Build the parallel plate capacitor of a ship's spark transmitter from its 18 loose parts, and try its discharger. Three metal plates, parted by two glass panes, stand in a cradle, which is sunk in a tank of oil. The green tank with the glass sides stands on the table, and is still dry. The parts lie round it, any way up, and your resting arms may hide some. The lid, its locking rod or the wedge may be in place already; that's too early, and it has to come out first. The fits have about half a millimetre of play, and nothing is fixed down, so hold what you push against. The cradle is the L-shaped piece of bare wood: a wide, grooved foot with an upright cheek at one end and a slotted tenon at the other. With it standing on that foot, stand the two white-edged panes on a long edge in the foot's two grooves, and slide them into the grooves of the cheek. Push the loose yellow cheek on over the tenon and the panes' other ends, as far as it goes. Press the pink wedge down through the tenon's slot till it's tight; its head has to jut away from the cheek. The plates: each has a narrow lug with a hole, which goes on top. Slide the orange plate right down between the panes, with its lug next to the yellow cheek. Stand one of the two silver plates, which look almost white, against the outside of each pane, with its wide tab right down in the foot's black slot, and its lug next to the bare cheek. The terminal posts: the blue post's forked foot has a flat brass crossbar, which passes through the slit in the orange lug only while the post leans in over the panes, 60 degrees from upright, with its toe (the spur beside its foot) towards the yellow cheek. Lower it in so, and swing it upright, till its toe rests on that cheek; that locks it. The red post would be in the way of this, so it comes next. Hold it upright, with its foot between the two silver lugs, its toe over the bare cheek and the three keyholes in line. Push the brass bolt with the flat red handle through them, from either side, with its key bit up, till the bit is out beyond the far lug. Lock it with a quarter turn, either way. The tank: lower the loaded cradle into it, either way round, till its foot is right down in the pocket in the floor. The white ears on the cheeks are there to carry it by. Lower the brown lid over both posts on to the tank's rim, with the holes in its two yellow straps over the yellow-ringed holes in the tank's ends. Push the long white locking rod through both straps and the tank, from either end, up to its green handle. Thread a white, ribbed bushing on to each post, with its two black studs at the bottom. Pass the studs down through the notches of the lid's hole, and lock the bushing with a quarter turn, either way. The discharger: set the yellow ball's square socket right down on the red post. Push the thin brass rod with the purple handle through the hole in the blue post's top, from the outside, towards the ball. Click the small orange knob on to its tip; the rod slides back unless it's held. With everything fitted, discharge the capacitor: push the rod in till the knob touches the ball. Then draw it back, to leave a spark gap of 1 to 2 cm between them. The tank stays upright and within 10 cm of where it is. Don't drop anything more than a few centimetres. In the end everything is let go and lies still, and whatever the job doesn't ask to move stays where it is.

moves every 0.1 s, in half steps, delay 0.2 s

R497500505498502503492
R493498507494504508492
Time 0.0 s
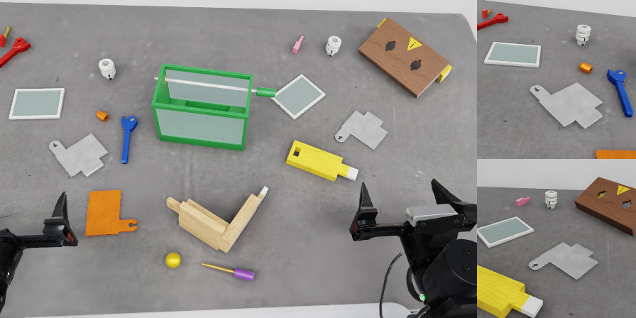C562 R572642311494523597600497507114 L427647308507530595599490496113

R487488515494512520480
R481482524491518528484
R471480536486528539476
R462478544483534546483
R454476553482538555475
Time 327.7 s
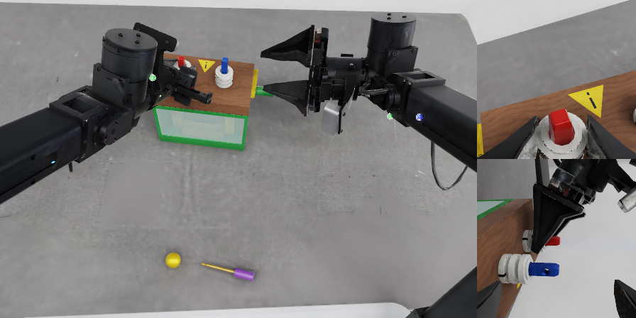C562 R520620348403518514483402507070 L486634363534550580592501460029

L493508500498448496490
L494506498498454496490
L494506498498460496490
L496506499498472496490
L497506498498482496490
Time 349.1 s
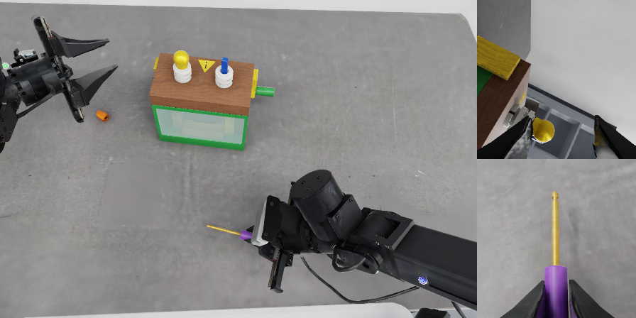C562 R515654300436575516525500597014 L455625366577513563491405531039

R525426605501484506490 L488546557539506578500
R525426605501484506490 L487548547535514580500
R524426603498484506490 L486548541532518580500
R525426602498484506490 L486548531529524581500
R524428599498486506490 L486550527528530580500
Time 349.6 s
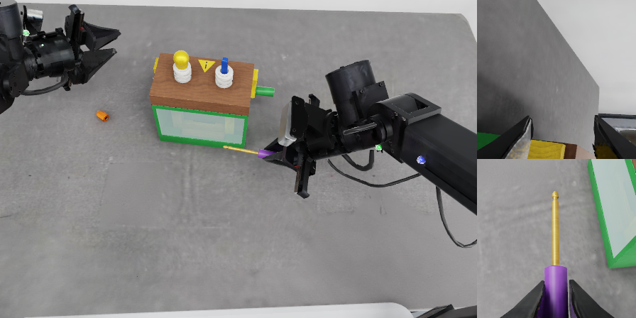C562 R522636331433573513518499598013 L454635378568537564547412501039

R521440582498488506490 L486548520525536577500
R517450567495488507490 L485548514520540577500
R509466540494490505490 L487546505517544575500
R505478521495492504490 L486544500515548573500
R499488504497494505490 L485544494510554570500
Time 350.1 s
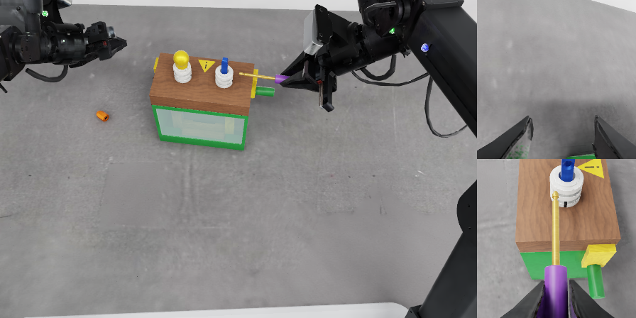C562 R528623354430571510513499599013 L452645382556562555583455467039

R495494497497496505490 L484540489509556569500
R495498494497496505490 L484538481505560564500
R495498494 L483536479501564562500
R495496494 L483532476499568558500
R493496495 L482532470496570555500
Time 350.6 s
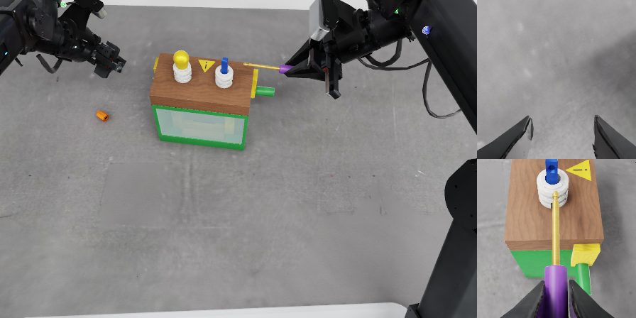C562 R528622355430571508511500599013 L449653380540583539570500429039

R495498497 L483526464494572552500
L483524462492572548500
L482520459488574543500
L481520458485576540500
L478516454481578538500
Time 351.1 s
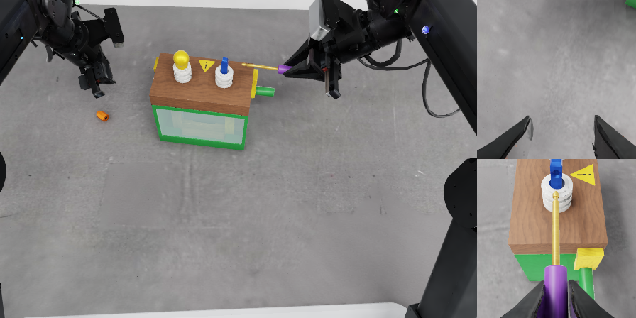C562 R528621354429570506510501600013 L444657373521596520517516403039

L480512452479580534500
L481508453478572529500
L484508455479564524500
L488506465481546516500
L489506473486532510500
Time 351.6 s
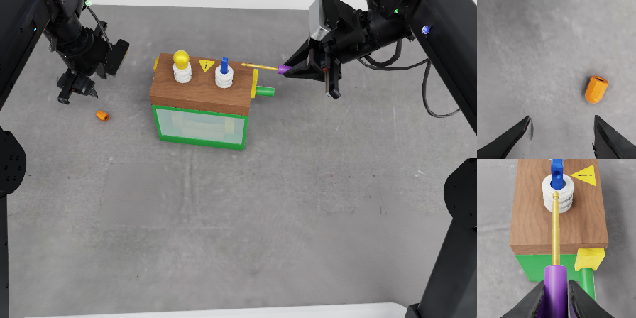C562 R528621354429570506510501600013 L439657366502600502459503409039

L492506480489516505500
L495506487493506503500
L498506489494502501500
L498506492
L497502493
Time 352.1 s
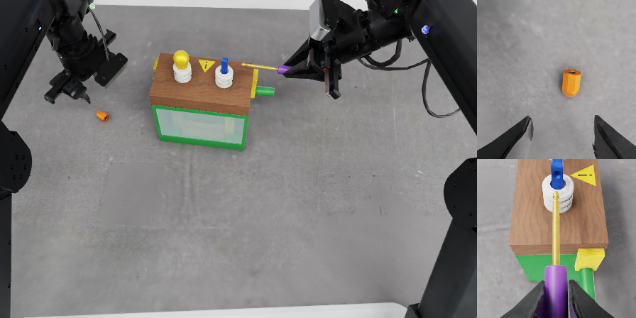C562 R528621354429570506510501600014 L438658364498600498447497416039

L497502493
L499502494
L499502494
L499504497
L499504497
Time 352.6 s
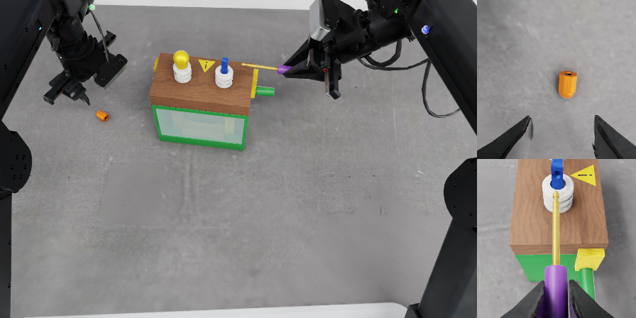C562 R528621354429570506510501600014 L438657363498600497446496416039

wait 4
L500516500500502500500
L499530502500504500500
L499544504502506501500
L499544504504508501500
L501538506504506501500
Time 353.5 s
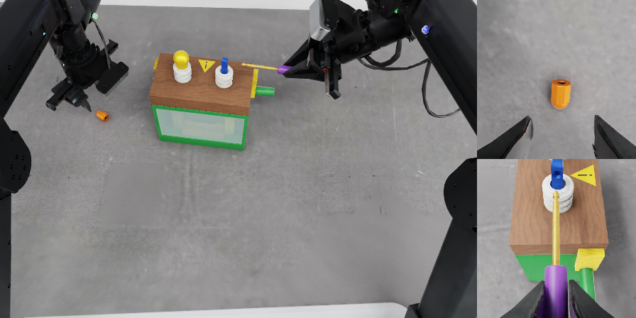C562 R528621354429570506510501600014 L438664362498600494445494417039

L502520508506504499500
L502514508
L503514507
L502516504503502499500
L502514504
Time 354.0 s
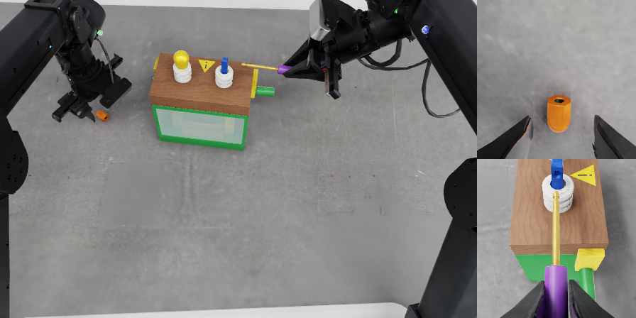C562 R528621354429570506510501600014 L437671362497600495443495418039

L502512504
L502512504
L502514504
L502512504
L502508501500502500461
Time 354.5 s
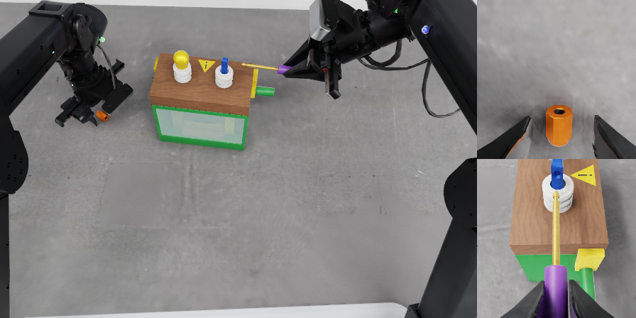C562 R528621354429570506510501600014 L437675362497600496442495419039

L502504501500502500461
L502502501500502500477
L502502501500500500486
L502502501500500500486
L502502501500500500486
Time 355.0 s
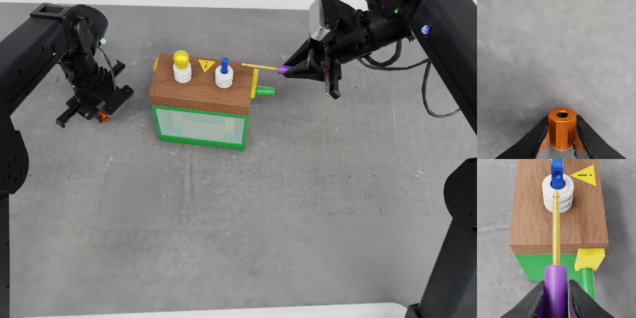C562 R528621354429570506510501600014 L437675363497600496442495419015

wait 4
R497502501 L502492501
R492504502 L502484501
R488506504 L508456498504498498490
R483506503 L514430497509496497490
R485506504 L530396499520494492490
R488504504 L543374501528490488490
R495504504 L553366497533488484490
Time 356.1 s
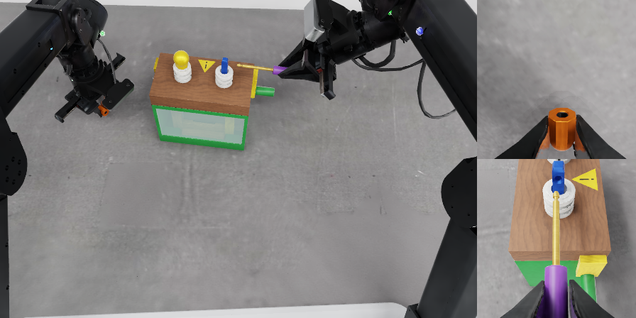C562 R525622354428569506509501600014 L440665363498600502443501418015

R499502504 L558366496536486483490
R502502504 L559364499537486484490
R502502504 L558362501538486483490
R502502504 L553360500538486483490
R502502504 L552358502540484484490
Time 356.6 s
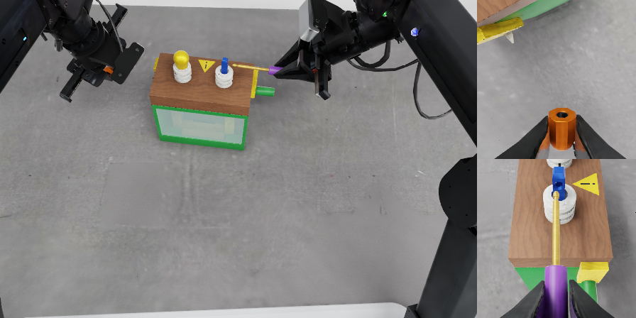C562 R524622354428569506509501600014 L454634362508595530451530418015

L552378502539484486490
L549398502537484484490
L550436505538484483490
L553466507541482482490
L561492510547482481490
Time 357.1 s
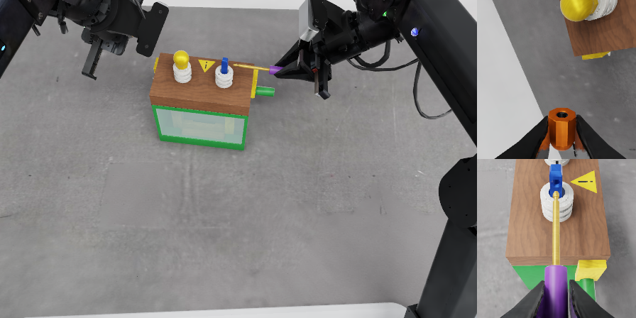C562 R524622355429570506510501599014 L467611361513582556464557426015

L564502512554482478490
L566502514556482475490
L566496514560480473490
L561494510555480472490
L554494506551482475490
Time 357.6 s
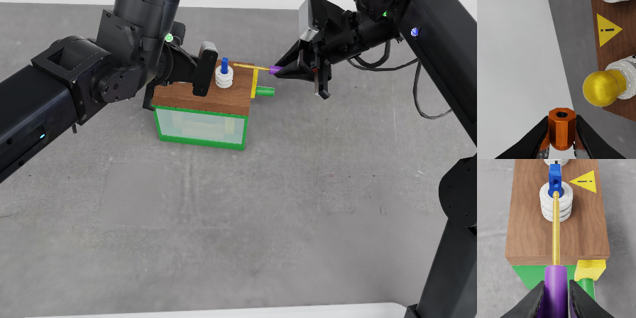C562 R524622355429570507510501599014 L483620361514557581478582447015

L535498505539484478490
L522506503530488482490
L507506505520492485490
L499508504512494489490
L497500505508496491490
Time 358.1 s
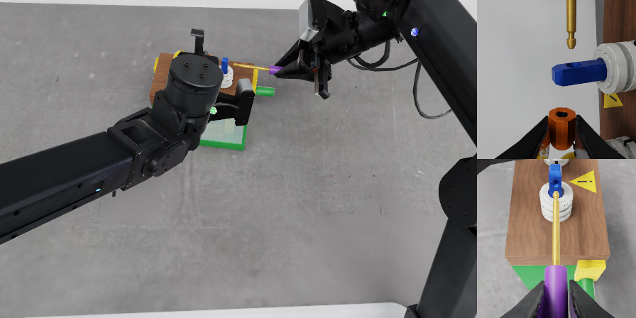C562 R524622355429570507510501599014 L493628361511535593490594466015

L496496502507498493490
L496486502507498493490
L498482503506498495490
L498480503506498495490
L498482503506498495490
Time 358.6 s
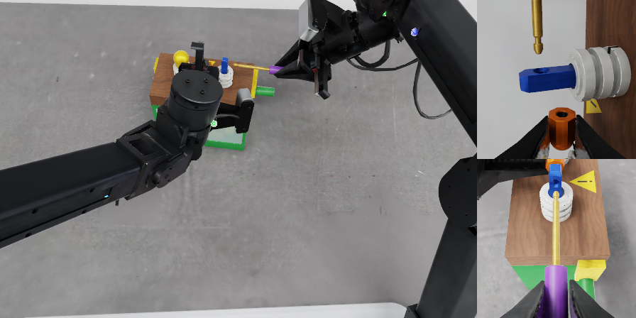C562 R524622355429570507510501599014 L492631361511534594491594467015

L498480503506498495490
L498482503506498495490
L496486502505498496490
L497488501
L497494501
hold
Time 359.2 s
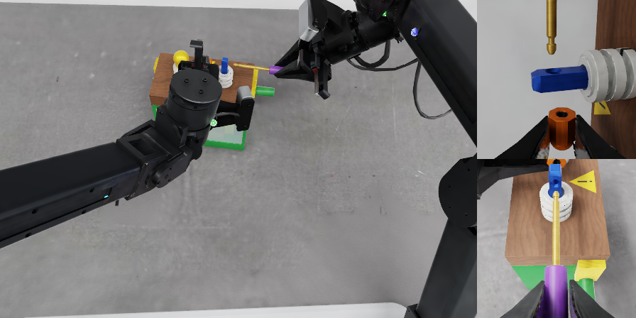C562 R524622355429570507510501599014 L492629361511531594493595470015

hold
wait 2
R496500499499500497490 L500500500
R493500500 L501498498500498500490
R491500499 L504498498
R494500498498500496490 L504498498500496500490
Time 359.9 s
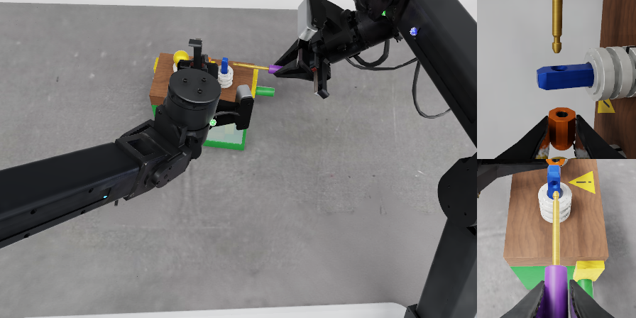C562 R524622355429570507510500600014 L492628361511530595494595470016

L506498499
hold
L503504499
L503504499
L503504499
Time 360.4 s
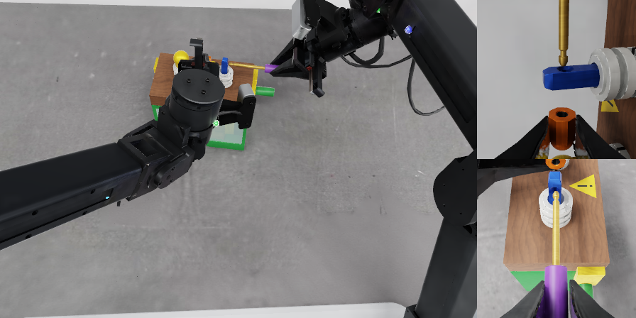C562 R523622355430571507510500600014 L492628361509530595495595471016

hold
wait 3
R497500501
R497502501
R493502503
R489500502
